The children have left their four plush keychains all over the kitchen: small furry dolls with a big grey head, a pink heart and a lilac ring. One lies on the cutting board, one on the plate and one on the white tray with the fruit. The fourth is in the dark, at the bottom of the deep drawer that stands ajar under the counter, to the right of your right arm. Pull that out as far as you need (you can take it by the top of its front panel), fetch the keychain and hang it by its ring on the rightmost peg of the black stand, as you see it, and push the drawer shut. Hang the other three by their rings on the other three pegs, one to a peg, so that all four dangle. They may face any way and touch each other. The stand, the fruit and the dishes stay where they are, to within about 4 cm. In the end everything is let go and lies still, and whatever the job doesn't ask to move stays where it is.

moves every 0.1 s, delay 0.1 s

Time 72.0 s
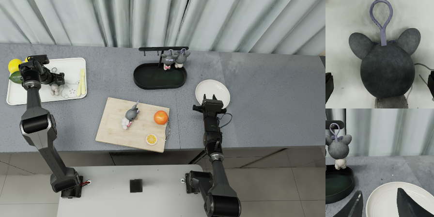C564 R577705366511517598599493490030 L389738394495594534599501513101

R499522506493500503500 L509466489503501499500
R499522506493500503500 L508466489503501499500
R500522506493500502500 L508466489503501499500
R500522506493500502500 L509466489503501499500
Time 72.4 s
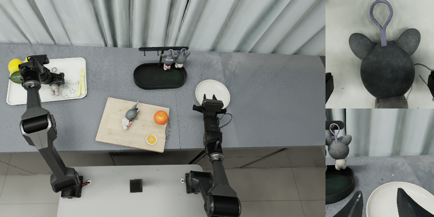C564 R577705366511517598599493490030 L389738394495594535599501513101

R500522506493500502500 L508466489503501499500
R500522506493500502500 L508466489503501499500
R500522506493500503500 L509466489503501499500
R500522506493500503500 L508466489503501499500
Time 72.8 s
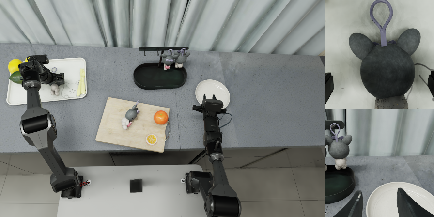C564 R577705366510517598599493491030 L389738394495594535599501513101

R500522506493501503500 L508466489503501499500
R501522506493501502500 L509466489503501499500
R501522506493501502500 L509466489503501499500
R500522506493500503500 L508466489503501499500
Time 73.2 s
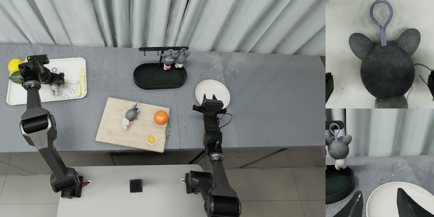C564 R577705366511517598599493490030 L389738394495594535599501513101

R499522506493500502500 L508466489503501499500
R499522506493500503500 L509466489503501499500
R500522506493500502500 L509466489503501499500
R500522506493500503500 L508466489503501499500
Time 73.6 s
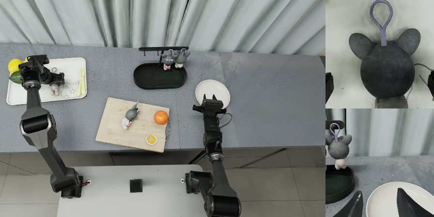C564 R577705366511517598599493491030 L389738394495594535599501513101

R500522506493500503500 L508466489503501499500
R500522506493500503500 L508466489503501499500
R501522506493501502500 L509466489503501499500
R501522506493501502500 L508466489503501499500
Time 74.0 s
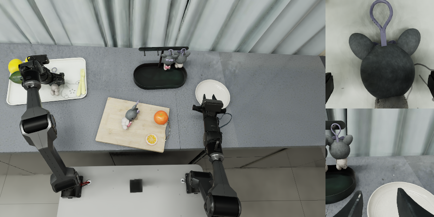C564 R576705366510517598599493491030 L389738394495594534599501513101

R501522506493501502500 L507468490503501500500
R500522506493500503500 L507470491503501500500
R499522506493500503500 L507471491503501500500
R499522506493500503500 L506471491503501500500
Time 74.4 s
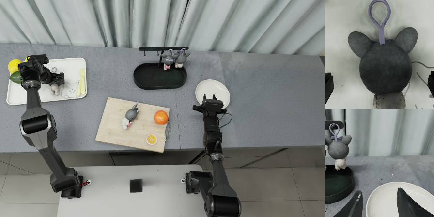C564 R577705366511517598599493490030 L389737394495594534599500512101

R500522506493500502500 L506471491503501500500
R500522506493500502500 L506471492503501500500
R500522506493500502500 L506473493503501500494
R500522506493500503500 L506476495503501500494
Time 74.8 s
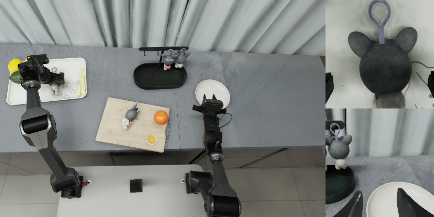C564 R577705366510517598599493491030 L389737394495594534599501512099

R500522506493500503500 L507477495503501500500
R501522506493501503500 L506479496503501500500
R501522506493501502500 L506481498503501500500
R501522506493501502500 L505482498503500500500
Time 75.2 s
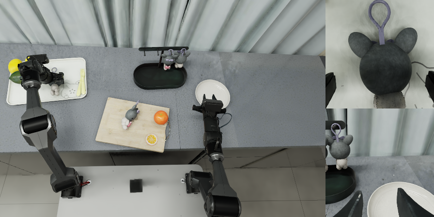C564 R577705366510517598599493491030 L389737394495594534599500512095

R500522506493500503500 L505483500504500500495
R500522506493500503500 L506482501504500500495
R500522506493500503500 L506482500504501500500
R501522506493501502500 L507483500503501500500
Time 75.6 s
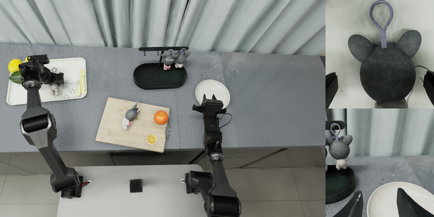C564 R577705366510517598599493491030 L389739395495594534599501513091

R501522506493501502500 L507483501503501500500
R501522506493500502500 L508482501503501500500
R500522506493500503500 L508481501504500500495
R500522506493500503500 L507480502504500500495
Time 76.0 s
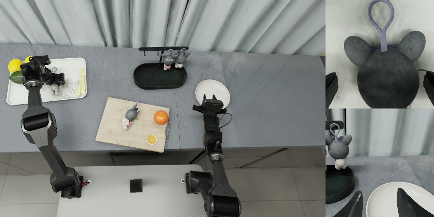C564 R577705366510517598599493491030 L389742396495594533599500512090

R501522506493501502500 L507478500504500500460
R501522506493501502500 L507477498504501500460
R500522506493500502500 L507475497504501500460
R500522506493500503500 L506474497504501500471
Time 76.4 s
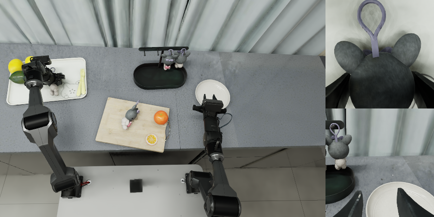C564 R577705366511517598599493491030 L389743397495594534599500513060

R499522506493500503500 L507474496504501500472
R500522506493500502500 L507474496504500500472
R500522506493501502500 L507474496504500500472
R500522506493501503500 L507475496503501500490
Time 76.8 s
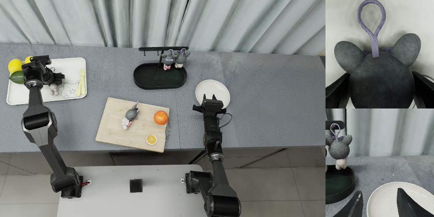C564 R577705366510517598599493491030 L389743397495594534599500513059

R500522506493500502500 L507475496503501500490
R500522506493500503500 L507475496503501500490
R500522506493500502500 L507474496503501500490
R501522506493500502500 L507474496503501500490
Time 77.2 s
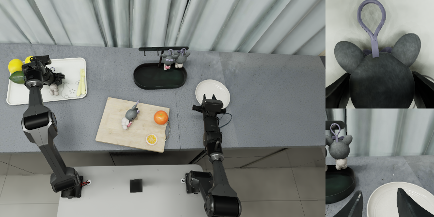C564 R577705366510517598599493491030 L389743397495594534599500513059

R501522506493500502500 L507474495503501500490
R501522506493501503500 L507474495503501500490
R501522506493501503500 L507475495503501500490
R501522506493501502500 L507474495503501500490
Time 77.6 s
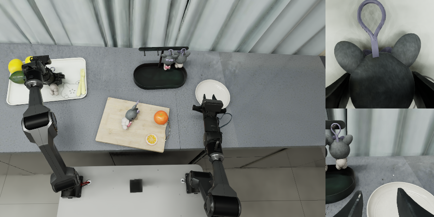C564 R577705366510517598599493491030 L389743398495594534599500513059

R500522506493500503500 L507474495503501500490
R499522506493500502500 L507474495503501500490
R499522506493500503500 L507474495503501500490
R500522506493500502500 L507474495503501500490
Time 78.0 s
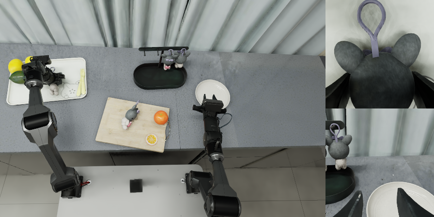C564 R577705366510517598599493491030 L389743398495594534599500513059

R500522506493500503500 L507477495
R500522506493500503500 L505482497
R500522506493500503500 L503490499
R501522506493501502500 L502495499
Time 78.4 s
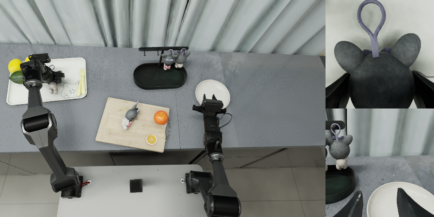C564 R577705366510517598599493491030 L390738397495593536599500512059

R501522506493501502500 L502496499
R501522506493501502500 L502496499
R500522506493500503500 L502496500
R499522506493500503500 L501496500
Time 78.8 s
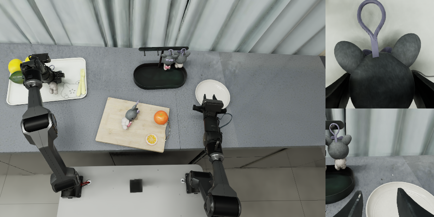C564 R577705366511517598599493490030 L390738397495593536599500512059

R499522506493500503500 L501496499
R500522506493500502500 L501496499
R500522506493500502500 L501496499
R500522506493500503500 L501496499
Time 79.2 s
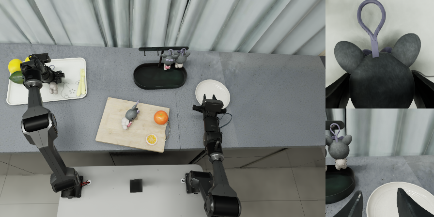C564 R577705366510517598599493491030 L390738397495593536599500512059

R500522506493500503500 L501490499503500500490
R501522506493501503500 L501484499506500500490
R501522506493501502500 L501468498513500501490
R501522506493501502500 L500456498519501502490
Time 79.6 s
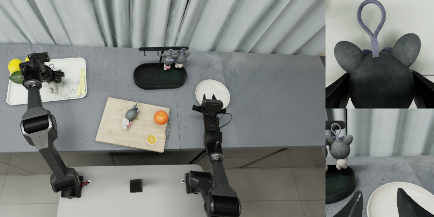C564 R577705366510517598599493491030 L391734396495592539599500512059

R500522506493501503500 L505439500528502503490
R500522506493500503500 L510427503534503504490
R499522506493500502500 L529430502536506504490
R499522506493500503500 L545437500536508504490
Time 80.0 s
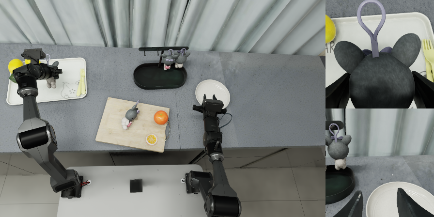C564 R577705366511517598599493490030 L395715395495577564600500509059

R500522506493500502500 L563461498531510502490
R500522506493500502500 L573478497526511501490
R500522506493500503500 L577492498521511500490
R500522506493500503500 L577497500518511500490
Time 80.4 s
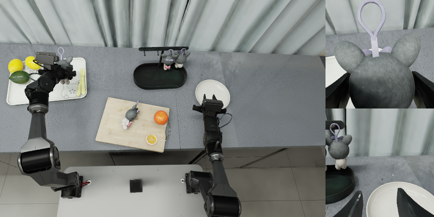C564 R577705366510517598599493491030 L417702392504553585600501494059

R500522506493500503500 L577499502516511500490
R501522506493501502500 L576500503515510500490
R501522506493501502500 L576500502514508500490
R501522506493501502500 L575501502513507500490
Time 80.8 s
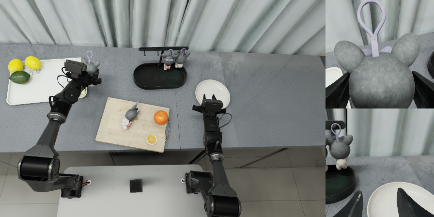C564 R577705366510517598599493491030 L446702391519539590597503478059

R500522506493500503500 L575502502512505501490
R499522506493500502500 L575506503511504502490
R499522506493500502500 L575508503510501503490
R500522506493500502500 L575506503510500503490
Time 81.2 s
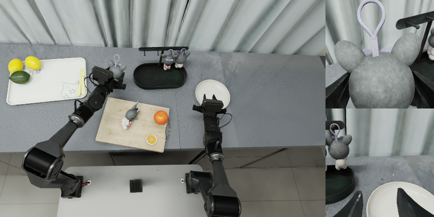C564 R577705366511517598599493491030 L474702389530527591594505468059

R500522506493500503500 L577502504511498504490
R500522506493500503500 L577499504512496503490
R500522506493500503500 L570499509512493503490
R501522506493501503500 L563498513512491502490
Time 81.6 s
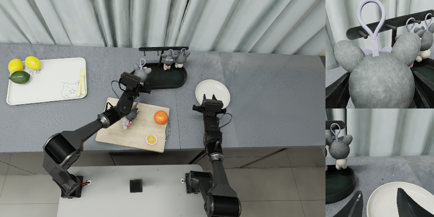C564 R577705366510517598599493491030 L502704390530520593594508468059

R501522506493501502500 L547502518511488502490
R501522506493501502500 L535504519510486503490
R500522506493500503500 L519507522509485503490
R499522506493500503500 L509508524508485504490
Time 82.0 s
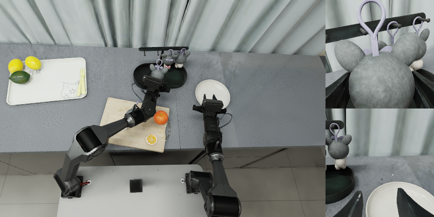C564 R577705366511517598599493491030 L518708394520514597597509479059

R500522506493500503500 L501504523508487503490
R500522506493500502500 L498499521508489503490
R500522506493500502500 L498493515508493503490
R501522506493501502500 L497487511508496504490
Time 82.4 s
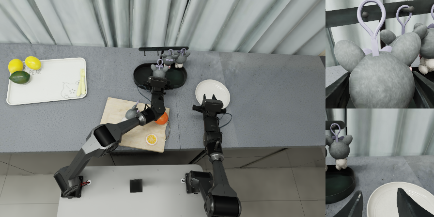C564 R577705366510517598599493491030 L520717402503513599599509496059

R501522506493501503500 L497483507508498504490
R501522506493500502500 L498480504508500504490
R500522506493500503500 L498480503507500504490
R500522506493500503500 L499480503507501504490
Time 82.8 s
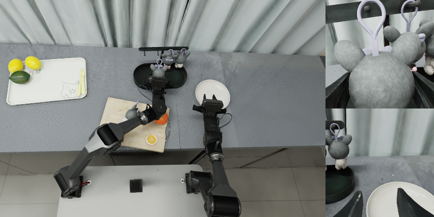C564 R577705366510517598599493491030 L520718403499512599600509499059

R501522506493501502500 L499480502507501504490
R501522506493501503500 L499480502508501504490
R500522506493501502500 L500480502508501504490
R500522506493500503500 L499480502508501504490
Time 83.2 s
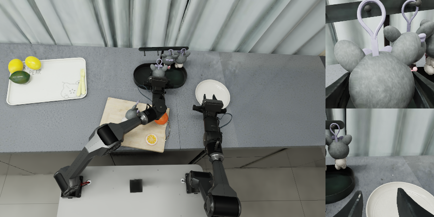C564 R577705366510517598599493491030 L519718404499513599600509500059

R499522506493500502500 L500480502508501504490
R499522506493500503500 L500480502507501504490
R500522506493500502500 L500480502508501504490
R500522506493500503500 L500479502508501504490
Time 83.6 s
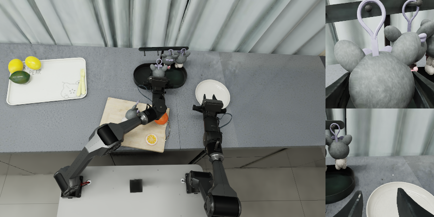C564 R577705366510517598599493491030 L519718404499513599600509500059

R500522506493500503500 L500480502508501504490
R500522506493500502500 L500479502508502504490
R501522506493501502500 L500479502508502504490
R501522506493501502500 L501479502508502504490
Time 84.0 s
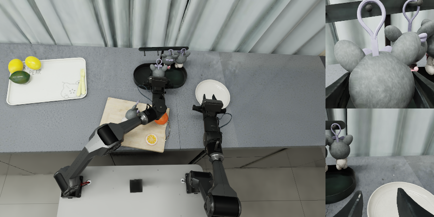C564 R576705366510517598599493491030 L519718404499513599600509500059

R501522506493501502500 L501479502508502504490
R500522506493500503500 L501479502508502504490
R499522506493500503500 L500479502508502504490
R499522506493500503500 L501479502508502504490
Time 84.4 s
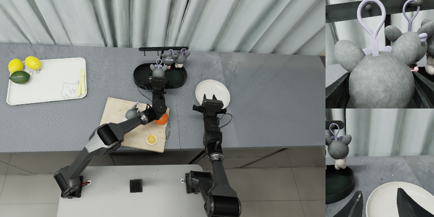C564 R577705366511517598599493490030 L519718404499513599600509500059

R500522506493500502500 L501479502508502504490
R500522506493500502500 L501479502508502504490
R500522506493500503500 L501479502508502504490
R500522506493500503500 L501479502508502504490
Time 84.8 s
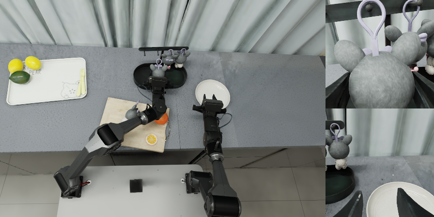C564 R577705366510517598599493491030 L519718404499512599600509500059

R501522506493501503500 L500481502507502504490
R501522506493501502500 L501484501505501503490
R501522506493501502500 L501487500504501502490
R500522506493500503500 L501490500503501501490
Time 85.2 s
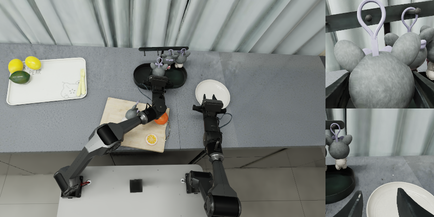C564 R577705366510517598599493491030 L519716404499509600599512500059

R500522506493500503500 L500491500503501501490
R500522506493500503500 L501491499503501501490
R501522506493500502500 L501491500503501502490
R501522506493501502500 L501492499
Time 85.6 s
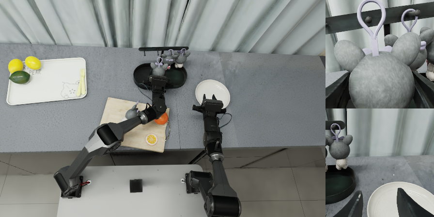C564 R577705366510517598599493491030 L519716404499508600599512500059

R501522506493501502500 L500492499
R501522506493500502500 L500492499
R500522506493500503500 L500492500
R499522506493500503500 L500493500
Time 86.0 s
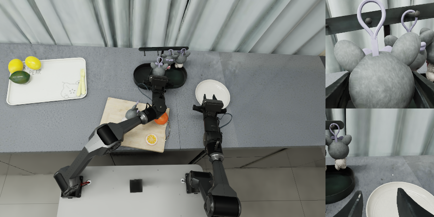C564 R577705366510517598599493491030 L519715404499508600599512500059

R500522506493501502500 L501493499
R501522506493501502500 L501493499
R500522506493500503500 L501493499
R499522506493500503500 L501493499
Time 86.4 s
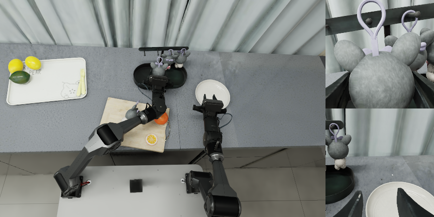C564 R577705366511517598599493490030 L519715404499508600599512500059

R499522506493500503500 L501493499
R500522506493500502500 L500494499
R500522506493500502500 L500496500
R500522506493500502500
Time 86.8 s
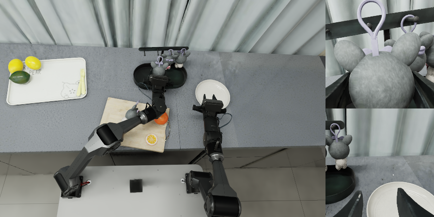C564 R577705366510517598599493491030 L519713404500506600599513499059

R500522506493501502500
R501522506493501503500
R500522506493500503500 L499506505
R500522506493500503500 L498510509
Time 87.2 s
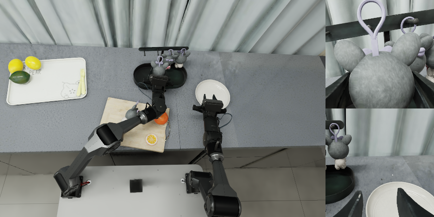C564 R577705366511517598599493490030 L519713404500506600599513499059

R500522506493500502500 L497512512
R501522506493501502500 L498515513
R501522506493501502500 L499511509
R501522506493500502500 L501506505
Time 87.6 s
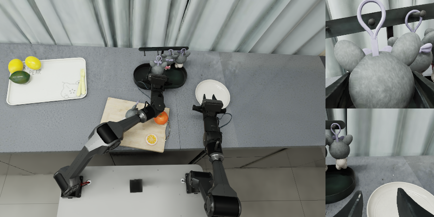C564 R577705366510517598599493491030 L518716407500506600599514499059

R500522506493500503500 L503502502
R500522506493500503500 L503502501
R501522506493501502500 L503502500
R501522506493501502500 L503502500
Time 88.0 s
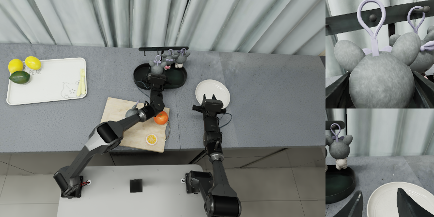C564 R577705366510517598599493491030 L517717408500506600599514499059

R500522506493500502500 L503502500
R500522506493500503500 L503502500
R499522506493500503500 L502502501
R500522506493500503500 L502502501
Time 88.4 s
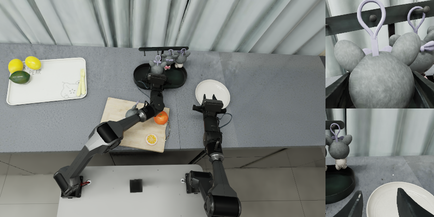C564 R577705366510517598599493491030 L517717408500506600599514499059

R500522506493500502500 L502502500
R501522506493501503500 L502501500
R501522506493501502500 L502501500
R501522506493501502500 L502501500
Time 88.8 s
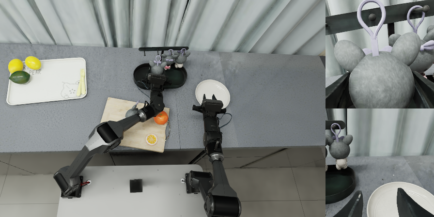C564 R577705366510517598599493491030 L517717408500506600599514499059

R500522506493500503500 L502501500
R499522506493500503500 L502501500
R499522506493500503500 L502501500
R500522506493500502500
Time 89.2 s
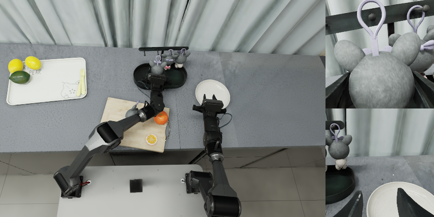C564 R577705366510517598599493491030 L517717408500506600599514499059

R500522506493500502500
R500522506493500502500
R500522506493500502500
R501522506493501503500
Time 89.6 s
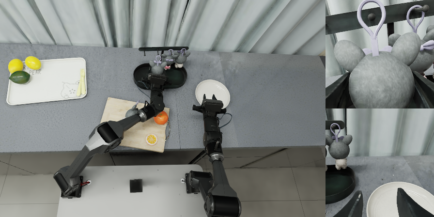C564 R577705366510517598599493491030 L518717408500506600599514499059

R501522506493501503500
R501522506493501503500
R500522506493500503500
R500522506493500502500
